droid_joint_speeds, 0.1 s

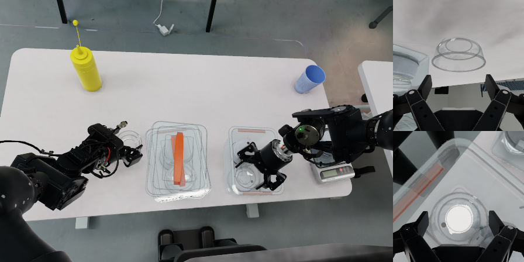R joints 93 -3 -58 72 59 23 -30, 269 -106 76, -27 33 -91, 78 63 0, 87. L joints -58 33 35 -64 86 22 -9, 408 255 56, 54 -46 -70, 65 76 -1, 87. Camera 138 200 851, 34 -18 -92, -7 -98 17

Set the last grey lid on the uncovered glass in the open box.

[0.73, -0.19, 0.04, 0.64, -0.02, -0.10, -0.12, 0.00, 0.00, 0.00, 0.00, 0.00, 0.00, 0.00, 0.00, 0.00]
